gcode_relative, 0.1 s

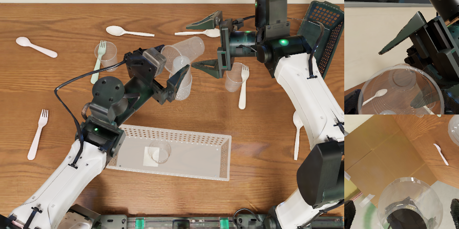R 409 -22 290, 15 94 -31, -60 -17 -78, 91. L 360 28 315, 73 -69 -2, -69 -73 3, 72. Camera 25 35 904, 33 -1 -94, 0 -100 1

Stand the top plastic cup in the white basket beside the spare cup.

T1 G91 G1 X0.1 Y-5.9 Z-0.4 A-0.3 B-1.1 C0.4 S92.0
T2 G91 G1 X-4.9 Y1.1 Z5.0 A0.1 B-0.5 C-0.1 S71.6
